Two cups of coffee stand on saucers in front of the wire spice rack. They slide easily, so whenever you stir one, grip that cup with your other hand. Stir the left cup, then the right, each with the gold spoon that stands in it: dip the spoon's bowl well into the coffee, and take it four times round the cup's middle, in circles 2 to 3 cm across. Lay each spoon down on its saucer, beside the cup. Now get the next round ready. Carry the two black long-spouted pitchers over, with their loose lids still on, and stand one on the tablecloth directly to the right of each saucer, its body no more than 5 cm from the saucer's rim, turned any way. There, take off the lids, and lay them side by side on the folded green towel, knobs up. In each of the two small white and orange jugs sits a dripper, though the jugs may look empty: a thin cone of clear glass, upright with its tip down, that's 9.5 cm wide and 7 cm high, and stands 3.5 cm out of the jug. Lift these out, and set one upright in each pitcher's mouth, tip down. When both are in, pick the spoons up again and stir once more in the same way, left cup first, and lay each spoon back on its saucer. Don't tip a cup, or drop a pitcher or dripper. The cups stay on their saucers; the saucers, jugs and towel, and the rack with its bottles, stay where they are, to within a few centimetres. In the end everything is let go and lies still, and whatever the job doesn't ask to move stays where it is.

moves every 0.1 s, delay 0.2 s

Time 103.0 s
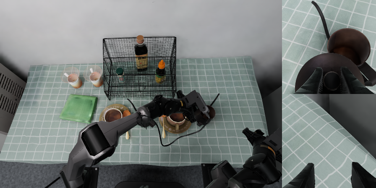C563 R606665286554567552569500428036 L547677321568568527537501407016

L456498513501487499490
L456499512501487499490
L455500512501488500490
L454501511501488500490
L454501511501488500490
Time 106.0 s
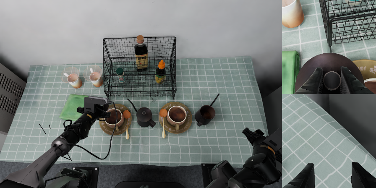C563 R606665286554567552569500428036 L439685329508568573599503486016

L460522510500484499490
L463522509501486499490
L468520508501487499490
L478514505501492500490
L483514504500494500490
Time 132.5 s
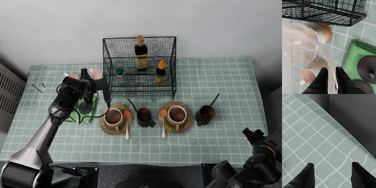C563 R606665286554567552569500428036 L441661337495586550507550414006

L536510475498515501495
L537512476498515501495
L537515478499515501495
L536516480499515501495
L536517481500515500495
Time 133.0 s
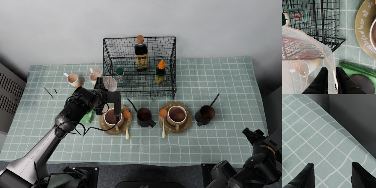C563 R606665286554567552569500428036 L454663328504588548491548413006

L537518481500515500495
L537519482501515500495
L537521482501515500495
L536523482500515500495
L535525482500514501495
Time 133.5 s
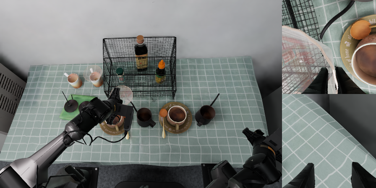C563 R606665286554567552569500428036 L469669319514588545472548417006

L534527482500514501495
L533527482500514501495
L529525485500512501495
L522526489500509501495
L515526492500507501495
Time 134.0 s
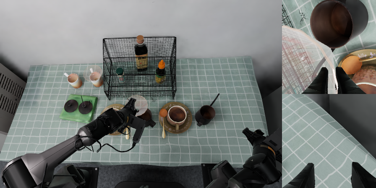C563 R606665286554567552569500428036 L482677312523588541457547423006

L511525494500505501495
L507519496501504501495
L504517498
L503516500
L502516500
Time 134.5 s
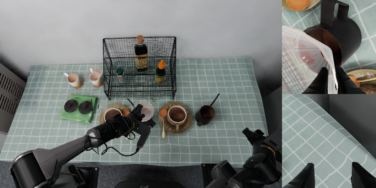C563 R606665286554567552569500428036 L486684310525588540452547426006

L502516499
L502514499
L502514499
L501514499
L501512498
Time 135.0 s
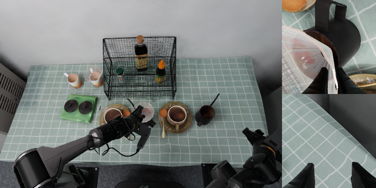C563 R606665286554567552569500428036 L487687310525588540452547426006

L501511498
L501509498
L501508499
L501508498
L501508498
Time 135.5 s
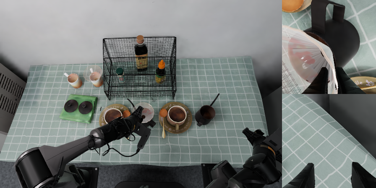C563 R606665286554567552569500428036 L486689310525588540452548426006

L501506499
L500504499
L499503499
L499502499
L499502499
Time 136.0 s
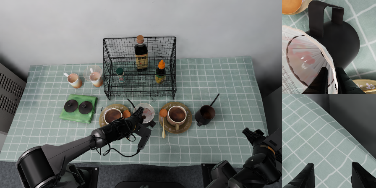C563 R606665286554567552569500428036 L487690310525588540451548427006

L499502499
L499502499
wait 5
L499501499499500501521
L499501499499500501521
L499500500500500501514
L500498500
L500498501
L500498501
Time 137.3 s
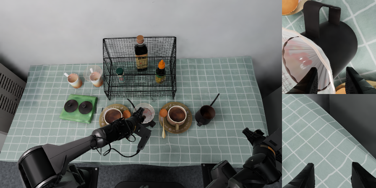C563 R606665286554567552569500428036 L487691309525588540450547427026

L500498501
L500496501
L500494500
L496487498
L494479496500499498500
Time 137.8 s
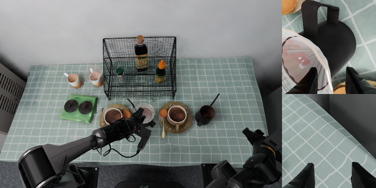C563 R606665286554567552569500428036 L486691309523589539451546426026

L483472501500496498507
L474469507500493497507
L468473515500491496500
L466479521500490496500
L467482524500490496500
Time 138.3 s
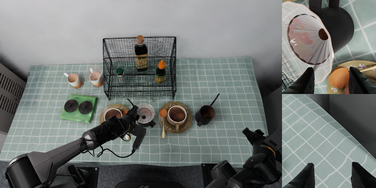C563 R606665286554567552569500428036 L478682310522588541456547423032

L478487516500493497500
L479488518500493496500
L476488522500491495500
L471486527501489495500
L479488521501492496500
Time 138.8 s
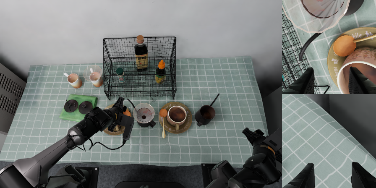C563 R606665286554566552569500428036 L466679318520588542468547418032

L478489521501492496500
L475489524501491495500
L470490529501490495500
L478493522501493496500
L478495523501493496500
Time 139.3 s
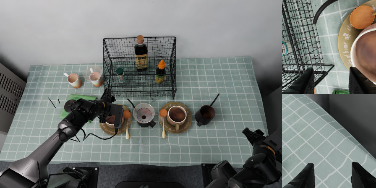C563 R606665286554566552569500428036 L454675328518587546483549415032

L475496526501491495500
L470495530501489495500
L478496524501492496500
L479499525501492495500
L477502529501491494500
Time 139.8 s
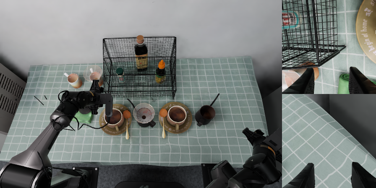C563 R606665286554566552569500428036 L444674336516586548494550413032

L473503534502490493500
L480500527503493495500
L482503529503492495500
L483507531503492495500
L483509533503491494500
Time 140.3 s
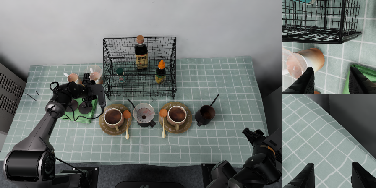C563 R606665286554566552569500428036 L436677345517586549506548413032

L484507530504492495500
L489502521504494496500
L491502518504495497500
L492502517503496498500
L492502517503496498500
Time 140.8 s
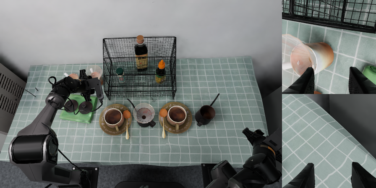C563 R606665286554566552569500428036 L431682354517584551517548414032

L492501516503496498500
L492501515503496498500
L493500514503496498500
L493500513503496498500
L494498511503497499500
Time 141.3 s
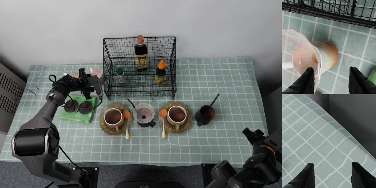C563 R606665286554566552569500428036 L429685357517584551520548414032

L494498510503497499500
L494498510503497499500
L495497509503497499500
L495496508503498499500
L496496507503498500500
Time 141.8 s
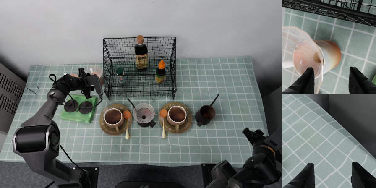C563 R606665286554566552569500428036 L428686359517584551522548415032

L496496507503498500500
L496496507503498500500
L496496506503498500500
L497497505502498500500
L498498503
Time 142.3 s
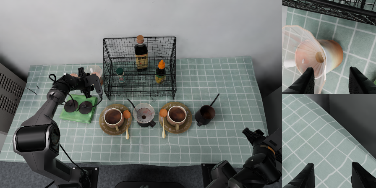C563 R606665286554566552569500428036 L428685360517583553523549416032

L499498502
hold
hold
hold
hold
